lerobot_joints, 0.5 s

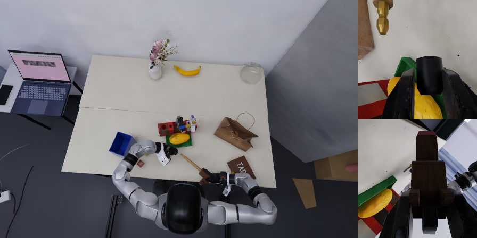R joints -13 -98 50 -19 -93 -8 -58, 148 -128 99, 2 93 -38, -64 30 71, 26. L joints -51 60 -53 11 -4 -42 -47, 264 53 87, 4 -78 -63, -53 52 -67, 22. Camera 66 27 1124, 35 2 -93, 8 -100 1
{"right_j1.pos": -12.8, "right_j2.pos": -97.8, "right_j3.pos": 49.6, "right_j4.pos": -19.5, "right_j5.pos": -93.4, "right_j6.pos": -7.7, "right_j7.pos": -57.6, "right_grip.pos": 30, "left_j1.pos": -51.1, "left_j2.pos": 60.3, "left_j3.pos": -52.8, "left_j4.pos": 11.2, "left_j5.pos": -3.8, "left_j6.pos": -42.4, "left_j7.pos": -47.1, "left_grip.pos": 25}

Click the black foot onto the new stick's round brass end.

{"right_j1.pos": -12.7, "right_j2.pos": -97.8, "right_j3.pos": 49.6, "right_j4.pos": -19.5, "right_j5.pos": -93.4, "right_j6.pos": -7.7, "right_j7.pos": -57.6, "right_grip.pos": 0, "left_j1.pos": -55.7, "left_j2.pos": 60.8, "left_j3.pos": -52.2, "left_j4.pos": 9.7, "left_j5.pos": -14.2, "left_j6.pos": -40.3, "left_j7.pos": -53.1, "left_grip.pos": 0}
